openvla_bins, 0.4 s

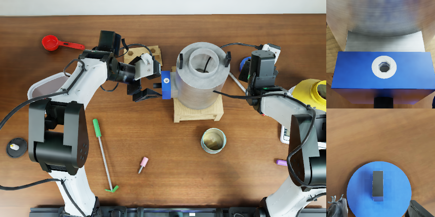R 312 -143 907, 27 -48 83, 94 34 -11, 37. L -18 -82 844, 82 15 55, 6 94 -35, 88. Camera 898, -1 -35 -94

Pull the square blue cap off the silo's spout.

128 128 128 128 128 128 101 136 129 133 128 128 128 237
